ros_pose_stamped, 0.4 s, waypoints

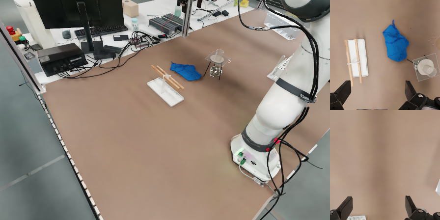R 584 -502 395, -1 7 -100, -4 -100 -7, 88. L 569 434 434, 1 -5 -100, -7 -100 5, 88. Camera -54 1136 774, 47 -45 -76, -63 -77 7
right_pose: {position: {x: 0.5842, y: -0.5024, z: 0.3948}, orientation: {x: -0.999, y: 0.020, z: 0.007, w: 0.033}}
right_gripper: {position: 0.0884}
left_pose: {position: {x: 0.5692, y: 0.4344, z: 0.4338}, orientation: {x: 0.999, y: -0.037, z: 0.005, w: 0.023}}
left_gripper: {position: 0.0884}

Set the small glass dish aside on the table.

right_pose: {position: {x: 0.5111, y: -0.3954, z: 0.3654}, orientation: {x: -0.996, y: 0.011, z: 0.004, w: 0.090}}
left_pose: {position: {x: 0.5306, y: 0.3255, z: 0.3441}, orientation: {x: 1.000, y: -0.018, z: 0.005, w: 0.011}}
